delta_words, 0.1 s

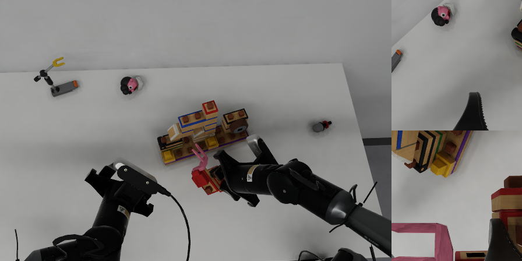R 55 714 216, -52 82 26, 57 55 -61, 31. L -144 660 213, -1 61 79, 78 50 -38, 58. Camera 853, 0 90 43, 100 -1 0

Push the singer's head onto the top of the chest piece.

R close 11 L left 26 up 7 away 24 tipnear 1 ccw 12 tipright 2 open 6
